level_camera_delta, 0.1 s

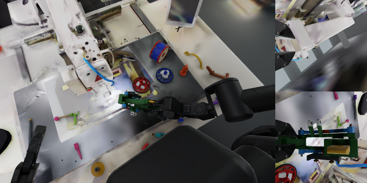R 34 637 202, -76 60 23, 16 -17 97, 16. L -322 509 82, 17 -13 98, 43 -88 -20, 29. Camera 757, 0 92 39, 100 0 0

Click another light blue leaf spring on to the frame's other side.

R526492511495499471484 L500500500500500500501
